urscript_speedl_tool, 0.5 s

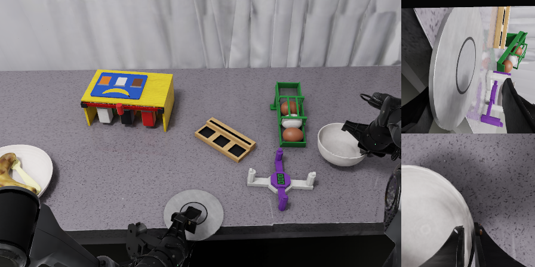R 405 658 634, 11 90 43, 84 15 -52, 9. L -16 706 450, 46 34 82, 16 -94 29, 69. Camera 726, 0 69 72, 100 0 0

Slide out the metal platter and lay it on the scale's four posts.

speedl(in_tool([0.000, 0.000, 0.000, 0.00, 0.00, 0.00]), a=5) # right
rq_move(255) # right
speedl(in_tool([0.002, 0.031, -0.028, 0.01, 0.01, 0.01]), a=5) # left
rq_move(202) # left
